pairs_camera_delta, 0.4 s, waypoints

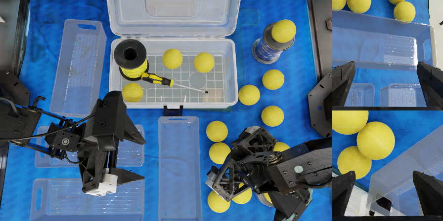R 132 104 562, -16 8 98, -67 72 -17, 61. L -50 92 484, 73 35 59, 0 86 -51, 62. Camera 678, 0 -20 -98

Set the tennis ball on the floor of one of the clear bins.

R: position x=+9 y=+2 z=+13 rotation rx=+2.1 ry=+2.2 rz=-3.0 grip=+1 | L: position x=+0 y=+0 z=+0 rotation rx=+0.1 ry=+0.0 rz=+0.0
